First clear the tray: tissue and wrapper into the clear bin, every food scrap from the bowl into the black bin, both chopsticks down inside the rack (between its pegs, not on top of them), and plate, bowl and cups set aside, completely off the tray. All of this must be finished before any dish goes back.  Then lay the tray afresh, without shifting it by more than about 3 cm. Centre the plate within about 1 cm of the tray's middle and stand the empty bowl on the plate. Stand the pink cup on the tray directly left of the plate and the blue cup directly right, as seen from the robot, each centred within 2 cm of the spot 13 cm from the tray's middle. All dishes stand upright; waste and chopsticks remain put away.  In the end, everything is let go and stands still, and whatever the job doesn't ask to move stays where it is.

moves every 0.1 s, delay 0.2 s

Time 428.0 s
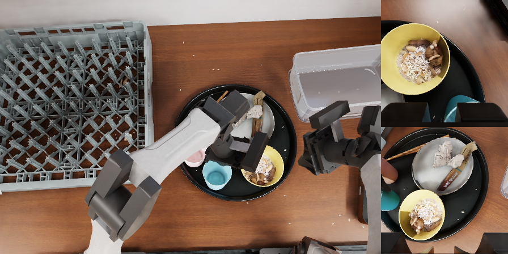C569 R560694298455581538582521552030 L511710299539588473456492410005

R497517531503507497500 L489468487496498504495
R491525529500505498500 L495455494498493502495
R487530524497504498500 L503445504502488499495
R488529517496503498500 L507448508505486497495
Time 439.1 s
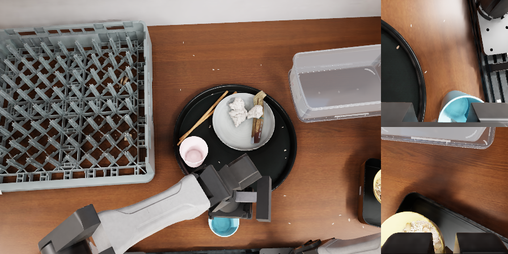C569 R635703286485588545597505522002 L510707269539592488488492401020

R551519490492502482499 L483472512502504502500
R545512491491502480499 L476472518503502503500
R536504492491501479499 L469474521503501504500
R526499495491500479499 L464477521503501505500
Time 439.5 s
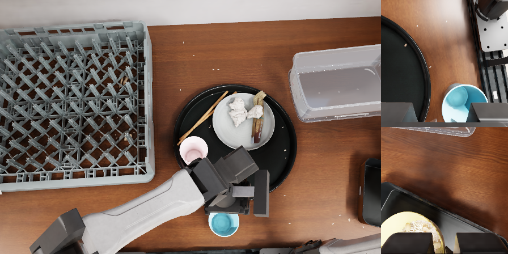C569 R645706284496591542598495521002 L507700272539592490489494401020

R521496494491500479499 L462477522503500505517
R518490494492500479499 L463477523504500504517
R519487497493500478499 L464477523504499504510
R520485498492501476499 L464476525504498504500
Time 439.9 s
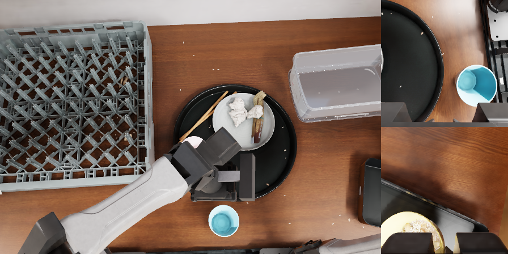C569 R652707282510592537596482520002 L498695280538592494493496400033

R520485497491501474499 L465475527504498503500
R517488498492501476499 L470479522504499503500
R516487496491502474499 L473482520504499503500
R515485495491503472499 L476484518503499503500
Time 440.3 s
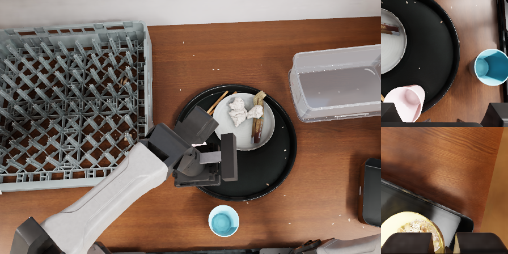C569 R654703281525591533592467522002 L489689289538592500501500400038

R510481497490503469499 L482485516503499502500
R507476499490503467499 L486486516504498501500
R504472501491503466499 L492490508
R502469501491504465499 L494492503
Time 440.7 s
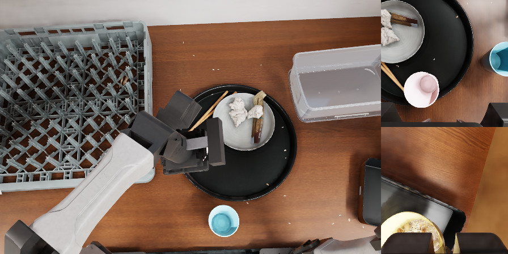C569 R654701281542587526584451526002 L483686295538592505506503400038

R500470500492505466499 L496492503
R498471500492505467499 L496492503
R496472499493506467499 L496492503
R494471499494506467499 L496492503
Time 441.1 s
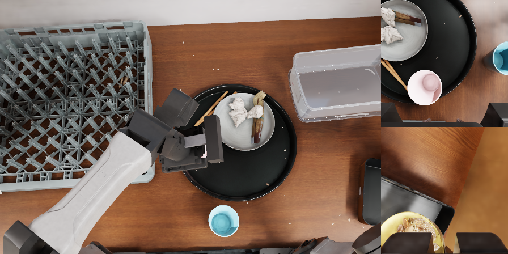C569 R650696282562575521568434532002 L483686296538592506507504400038

R491471499495507467499 L496492503
R490470499496507467499 L496494502
R489471498496508467499 L495498499
R488472496496509466499 L496501497
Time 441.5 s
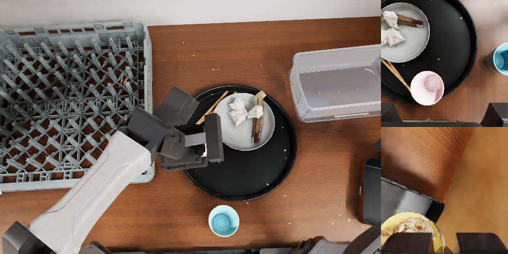C569 R646692284578560517551423538002 L483684297539592508506506400038

R486476496496508469499 L497501497
R485483496497507474499 L498501498
R487490495497507480499 L498501498
R488496493497506485499 L498501498
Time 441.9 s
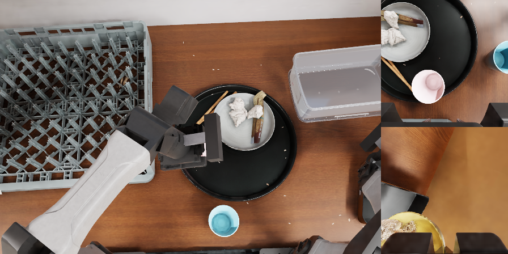C569 R641687287591538514529414542002 L482683297538592507505506400038

R489499492497505488499 L498501498
R489503492497504491499 L498501498
R488506493496504493499 L498501498
R490506493497504495499 L498501498
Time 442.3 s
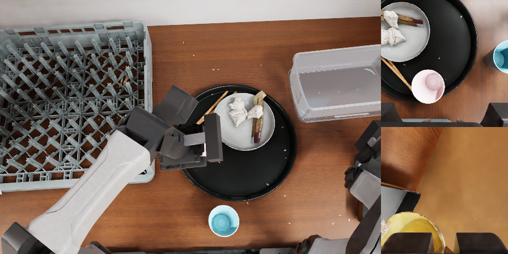C569 R639686288595527513519412544002 L482683297538592507505506400038

R490508494496503496499 L498501498
R491510494496502497499
R492511494496502498499
R492510493496503499499
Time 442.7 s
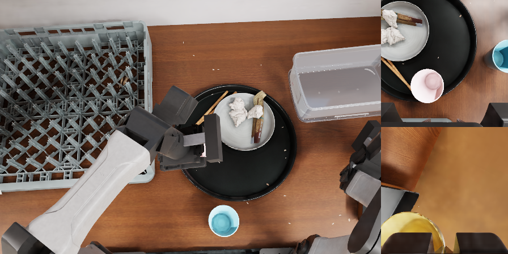C569 R637686288596523513515412545002 L482684297538592507505505400038

R493508493497503498499
R493507493497503498499
R493507492497503498499
R493508492497504499499
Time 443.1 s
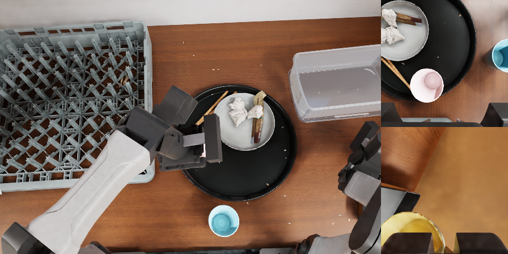C569 R637687289596523514515413547002 L482684297538592507505505400038

R493508492498504499499
R493508492498504499499
R494508492498504499499
R494508491498504499499
R494508492498504499499
R494508492498504499499
R494508492498504499499
R494508492498504499499
R494508492498504499499
R494507492498503499499
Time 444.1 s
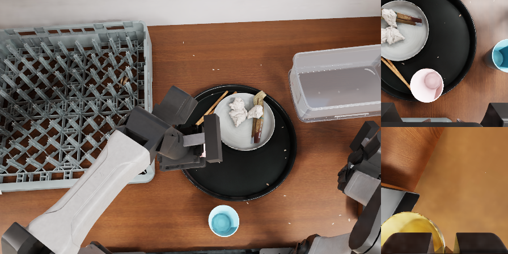C569 R637687289596523513514413547002 L482684297538592507505505400038

R496504493
R499500496
hold
hold
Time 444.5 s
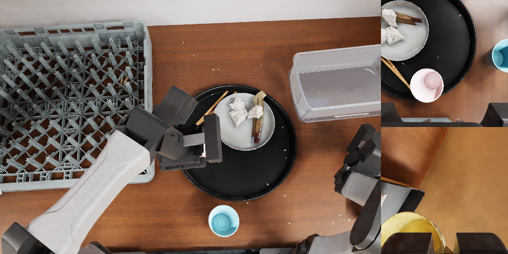C569 R635689287597523511515414549002 L482684297538592507505505400038

hold
hold
R502505499500499505499 L511510505501499498500
R504509499499498511499 L521520510503497497500
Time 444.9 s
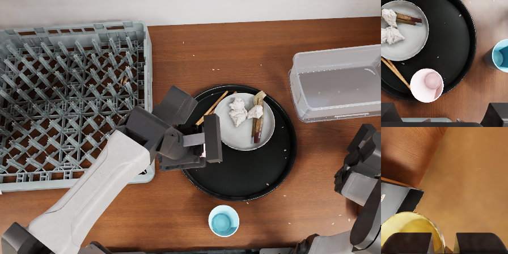C569 R636688287597522510515413548002 L482684297538592507505505400038

R505511499499497515499 L528526514504496496500
R511502500504497520499 L531535511502497497500
R517492500510498523499 L533542507500499499500
R520489499512498527499 L528543504
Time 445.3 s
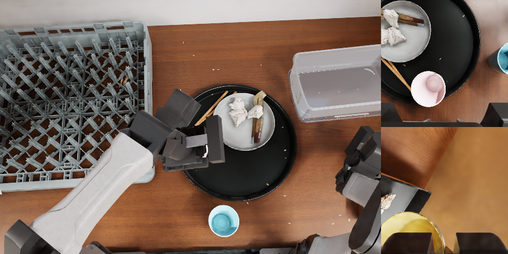C569 R636691286595530510521416550002 L484687298538592509506507400038

R517494497512497530499 L522541503498499500500
R512507495509496533499 L516533505
R507516493507496536499 L514529507
R503520493507496537499 L512528506
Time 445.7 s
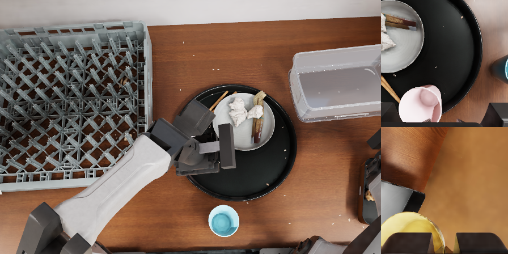C569 R646684285587547514539416537002 L490698297538592507505506400038

R502519494508496537499 L510530505
R492518497507494536499 L508531504
R480519500505492537499 L507531503
R462511506503487534499 L504530501498499500500
